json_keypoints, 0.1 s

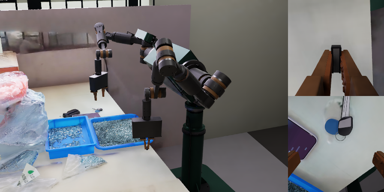R 493 -360 104, 1 0 -100, -78 -62 0, 72. L 424 264 46, -1 -1 -100, -96 27 1, 7. Base. Head 0 62. Camera 985 1603 840, -35 -87 -34, -93 38 0
{"right": {"points": [492.2, -360.4, 224.0, 528.9, -331.8, 104.3, 456.9, -389.1, 103.8]}, "left": {"points": [425.2, 264.5, 166.4, 411.2, 267.2, 46.4, 437.4, 259.9, 46.3]}, "base": [0.0, 0.0, 0.000], "head": [0.000, 1.081]}

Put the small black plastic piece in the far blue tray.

{"right": {"points": [492.2, -360.4, 224.2, 528.9, -331.8, 104.5, 457.0, -389.1, 104.0]}, "left": {"points": [450.7, 247.6, 197.7, 442.4, 243.5, 77.6, 462.2, 240.6, 78.0]}}
